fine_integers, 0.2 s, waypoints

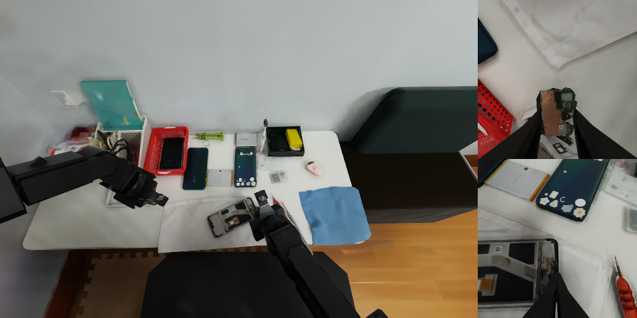R 412 -32 16, 65 29 -71, 41 -91 0, 1. L 446 303 52, 6 -4 -100, -90 44 -7, 34. Base. Camera 217 25 669, 50 0 -86, 0 -100 0
41226,-3161,1613,-26998,-5739,-11222,68,44628,30273,5213,-16469,26359,-988,3352,0,0,0

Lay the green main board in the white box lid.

41267,-3148,1627,-27048,-5724,-11230,0,45384,35308,5208,-17943,25120,-990,2578,-2,3,-1
